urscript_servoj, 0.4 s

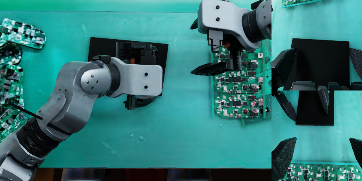R joints -52 -54 46 16 28 24 75, 264 -105 62, -16 66 -73, 96 -5 -26, 82. L joints -25 23 -37 -18 21 37 -60, 224 -34 21, 14 -69 -71, -98 1 -19, 82. Camera 154 9 694, 6 -1 -100, 0 -100 1
servoj([-0.9119, -0.9381, 0.7984, 0.2793, 0.4837, 0.4197, 1.3158]) # right
rq_move(0) # right
servoj([-0.4351, 0.4096, -0.6449, -0.3170, 0.3712, 0.6463, -1.0418]) # left
rq_move(0) # left

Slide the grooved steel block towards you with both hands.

servoj([-0.9437, -0.9177, 0.8477, 0.2098, 0.5607, 0.4907, 1.1943]) # right
servoj([-0.5580, 0.4221, -0.5735, -0.3964, 0.3213, 0.8930, -1.2355]) # left
